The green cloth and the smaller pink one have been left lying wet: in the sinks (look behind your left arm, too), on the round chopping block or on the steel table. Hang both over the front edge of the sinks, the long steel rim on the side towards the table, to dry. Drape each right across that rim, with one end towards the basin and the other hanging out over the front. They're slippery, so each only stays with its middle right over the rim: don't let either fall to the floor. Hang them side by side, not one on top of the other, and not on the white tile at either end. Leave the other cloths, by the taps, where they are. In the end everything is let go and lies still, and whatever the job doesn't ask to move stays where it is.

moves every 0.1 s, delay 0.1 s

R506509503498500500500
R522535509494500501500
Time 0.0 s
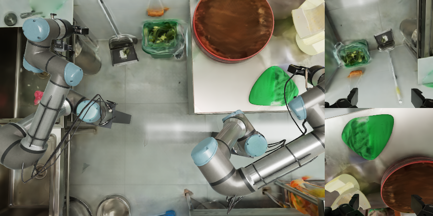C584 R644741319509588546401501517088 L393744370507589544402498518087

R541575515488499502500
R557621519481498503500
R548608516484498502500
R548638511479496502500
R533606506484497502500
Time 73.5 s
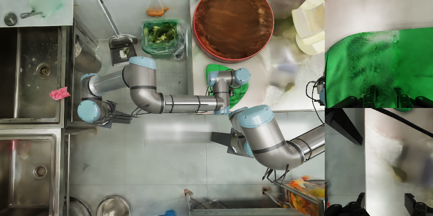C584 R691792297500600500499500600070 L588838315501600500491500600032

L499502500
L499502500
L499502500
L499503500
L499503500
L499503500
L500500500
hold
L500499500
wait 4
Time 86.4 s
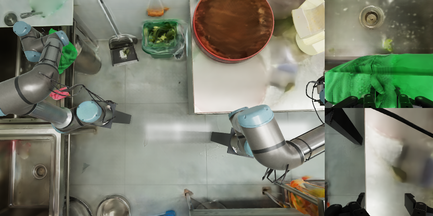C584 R691792297500600500499500600070 L318832374500600500499500600031

L500506502
L501506502
L501506502
L501505502
L500505502
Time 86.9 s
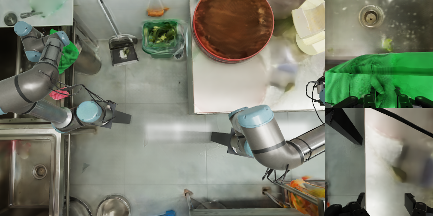C584 R691792297500600500499500600070 L318833374500600500499500600031

L500505502
L500505502
L500505502
L500505502
L500505502
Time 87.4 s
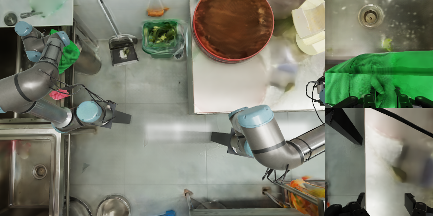C584 R691792297500600500499500600070 L318834375500600500499500600031

L500504501
L500503501
L501503500
L501502500
L501502500
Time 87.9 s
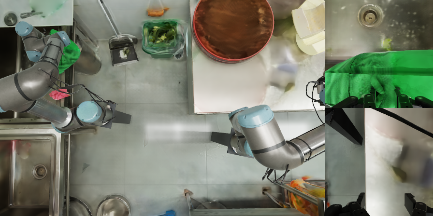C584 R691792297500600500499500600070 L318835375500600500499500600031

hold
hold
hold
hold
hold
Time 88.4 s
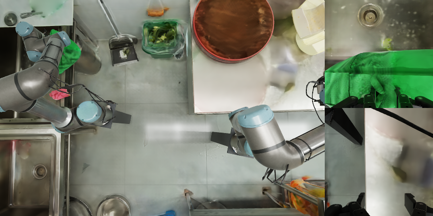C584 R691792297500600500499500600070 L318836375500600500499500600031

hold
hold
L500500500500500500534
L499500500500500500534
L500500500500500500534
L500500500500500500534
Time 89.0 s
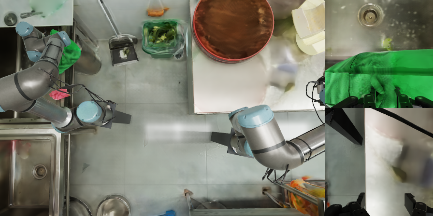C584 R691792297500600500499500600070 L318836375500600500499500600035

L500499500500500500527
L500499500500500500512
L500499500
L500500500
L499499501
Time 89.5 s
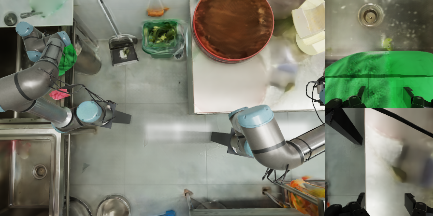C584 R691792297500600500499500600070 L318836375500600499499501600065

L499499501
hold
hold
hold
hold
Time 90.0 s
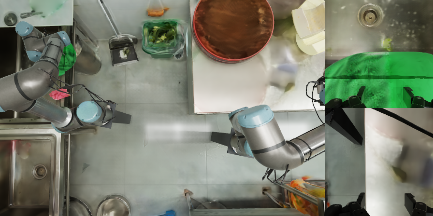C584 R691792297500600500499500600070 L318836375500600500499500600065

hold
L501491500
L501481500
L506465494
L512451488
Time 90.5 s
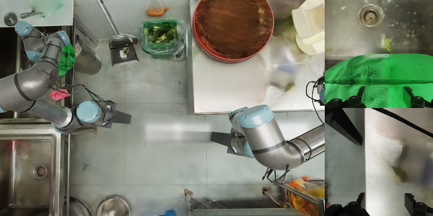C584 R691792297500600500499500600070 L318835375500600499499501600065

L518442482
L522436479
L524434477
L525433476
L525432475
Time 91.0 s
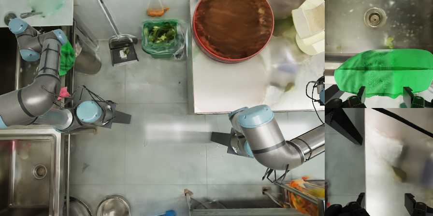C584 R691792297500600500499500600070 L323817370500600499499501600065

L525432475
L519448480
L514465486
L508480492
L504490496
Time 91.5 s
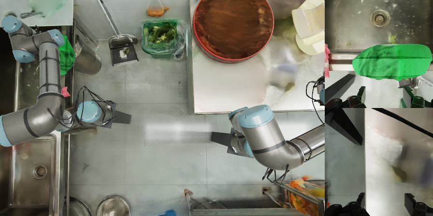C584 R691792297500600500499500600070 L329800363500600499499501600065

L502495499
L501497500
hold
hold
hold
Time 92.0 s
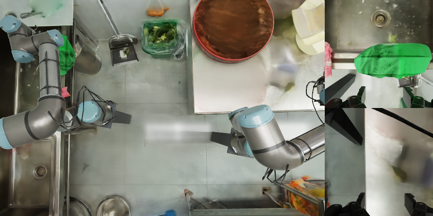C584 R691792297500600500499500600070 L330798362500600499499501600065

hold
hold
hold
hold
hold
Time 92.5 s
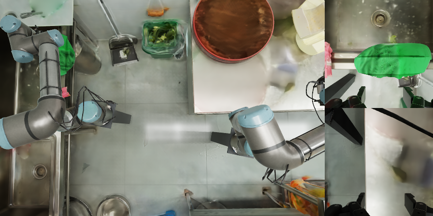C584 R691792297500600500499500600070 L330798363500600500499500600065

hold
hold
hold
hold
hold
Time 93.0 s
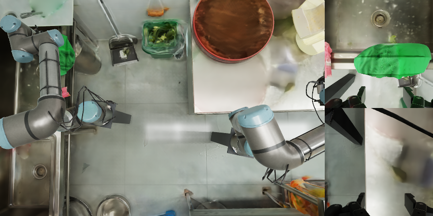C584 R691792297500600500499500600070 L330798363500600500499500600065

hold
hold
hold
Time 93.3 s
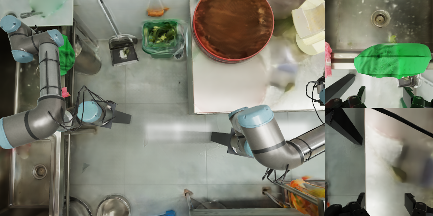C584 R691792297500600500499500600070 L330798363500600500499500600065

hold
hold
hold
hold
hold
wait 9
done
